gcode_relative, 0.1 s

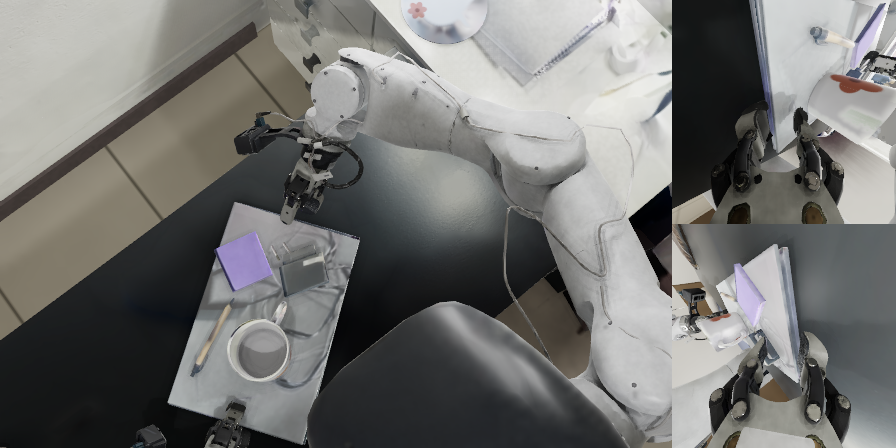R 458 -110 10, -23 66 -72, 24 -68 -69, 43. L 257 161 -3, 39 -55 -73, 44 -59 68, 32. Camera 174 28 1206, 18 -15 -97, -63 -78 0

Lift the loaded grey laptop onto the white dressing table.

T1 G91 G1 X-1.2 Y2.8 Z0.1 A-0.1 B-0.2 C0.1 S44.2
T2 G91 G1 X0.0 Y0.0 Z0.0 A0.0 B0.0 C0.0 S30.0
